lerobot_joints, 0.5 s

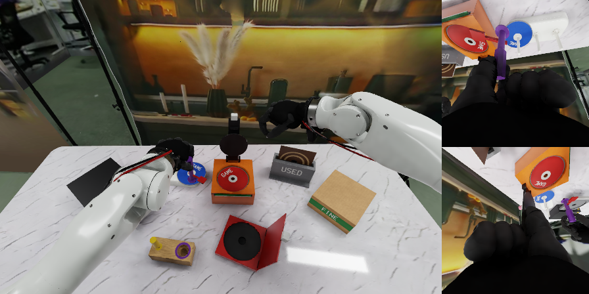R joints -23 -36 19 -81 -15 -20 17, 560 -166 268, -23 65 -72, -96 -28 5, 0, tips 15 -142 183, 12 -160 185, 10 -130 121, 20 -128 110, 29 -125 98. L joints 73 -63 -55 -114 74 29 -42, 500 70 207, 13 -42 -90, 96 28 0, 18, tips -36 142 181, -36 180 182, -16 137 116, -2 136 108, 9 134 100. Camera 74 -30 702, 71 1 -71, -1 -100 -2
{"right_j1.pos": -23.3, "right_j2.pos": -35.8, "right_j3.pos": 18.8, "right_j4.pos": -81.3, "right_j5.pos": -15.0, "right_j6.pos": -20.4, "right_j7.pos": 17.4, "right_grip.pos": 0, "right_thumb_x.pos": 14.8, "right_thumb_y.pos": -141.7, "right_thumb_z.pos": 182.6, "right_index_x.pos": 12.2, "right_index_y.pos": -159.6, "right_index_z.pos": 184.7, "right_middle_x.pos": 10.1, "right_middle_y.pos": -129.8, "right_middle_z.pos": 121.2, "right_ring_x.pos": 20.1, "right_ring_y.pos": -127.7, "right_ring_z.pos": 110.4, "right_little_x.pos": 28.9, "right_little_y.pos": -125.3, "right_little_z.pos": 98.1, "left_j1.pos": 73.1, "left_j2.pos": -62.8, "left_j3.pos": -55.4, "left_j4.pos": -114.0, "left_j5.pos": 74.1, "left_j6.pos": 29.1, "left_j7.pos": -41.7, "left_grip.pos": 18, "left_thumb_x.pos": -36.2, "left_thumb_y.pos": 142.1, "left_thumb_z.pos": 181.3, "left_index_x.pos": -36.1, "left_index_y.pos": 180.1, "left_index_z.pos": 182.2, "left_middle_x.pos": -16.1, "left_middle_y.pos": 136.5, "left_middle_z.pos": 116.3, "left_ring_x.pos": -1.9, "left_ring_y.pos": 136.3, "left_ring_z.pos": 108.1, "left_little_x.pos": 9.4, "left_little_y.pos": 134.0, "left_little_z.pos": 100.3}

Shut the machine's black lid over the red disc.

{"right_j1.pos": -20.6, "right_j2.pos": -44.8, "right_j3.pos": 17.9, "right_j4.pos": -69.2, "right_j5.pos": -25.2, "right_j6.pos": -25.4, "right_j7.pos": 9.7, "right_grip.pos": 0, "right_thumb_x.pos": 14.1, "right_thumb_y.pos": -142.2, "right_thumb_z.pos": 182.6, "right_index_x.pos": 11.7, "right_index_y.pos": -160.4, "right_index_z.pos": 185.3, "right_middle_x.pos": 10.0, "right_middle_y.pos": -129.8, "right_middle_z.pos": 121.1, "right_ring_x.pos": 20.1, "right_ring_y.pos": -127.7, "right_ring_z.pos": 110.4, "right_little_x.pos": 28.9, "right_little_y.pos": -125.3, "right_little_z.pos": 98.1, "left_j1.pos": 80.6, "left_j2.pos": -53.8, "left_j3.pos": -64.6, "left_j4.pos": -120.2, "left_j5.pos": 65.8, "left_j6.pos": 25.3, "left_j7.pos": -38.3, "left_grip.pos": 0, "left_thumb_x.pos": -37.1, "left_thumb_y.pos": 142.4, "left_thumb_z.pos": 181.2, "left_index_x.pos": -36.4, "left_index_y.pos": 180.4, "left_index_z.pos": 182.3, "left_middle_x.pos": -16.1, "left_middle_y.pos": 136.5, "left_middle_z.pos": 116.3, "left_ring_x.pos": -2.0, "left_ring_y.pos": 136.3, "left_ring_z.pos": 108.1, "left_little_x.pos": 9.4, "left_little_y.pos": 134.0, "left_little_z.pos": 100.3}
